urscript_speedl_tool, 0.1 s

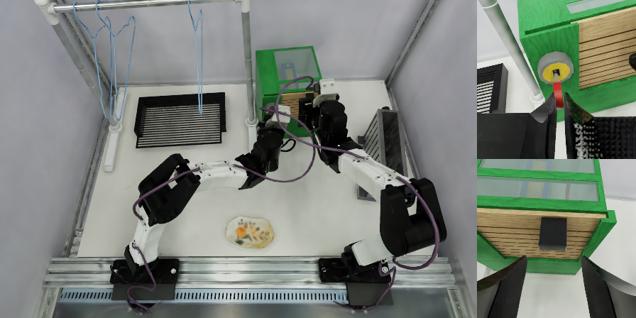R 195 772 622, -10 24 96, 99 -2 11, 60. L 70 787 594, 13 4 99, 98 11 -14, 9. Camera 980, -4 87 50, 100 4 0

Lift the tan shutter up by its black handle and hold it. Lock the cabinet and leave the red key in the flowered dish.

speedl(in_tool([-0.006, 0.000, 0.002, -0.03, 0.00, 0.01]), a=5) # right
rq_move(81) # right
speedl(in_tool([0.000, 0.000, 0.000, 0.00, 0.00, 0.00]), a=5) # left
rq_move(255) # left
